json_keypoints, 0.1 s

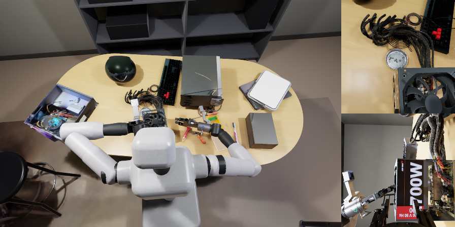R 367 -98 151, 30 95 1, 0 1 -100, 43. L 362 122 174, 49 -2 -87, 10 -99 8, 9. Camera -177 -42 1332, 46 -1 -89, -7 -100 -2
{"right": {"points": [330.8, -212.4, 150.6, 367.5, -98.3, 182.8, 367.2, -97.8, 119.9]}, "left": {"points": [303.4, 124.2, 278.5, 363.1, 107.7, 174.7, 360.1, 136.6, 172.4]}}

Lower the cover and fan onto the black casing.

{"right": {"points": [330.8, -212.4, 150.5, 367.5, -98.4, 183.2, 367.3, -97.8, 119.5]}, "left": {"points": [303.2, 132.6, 273.5, 362.3, 117.1, 169.7, 360.2, 136.8, 167.5]}}
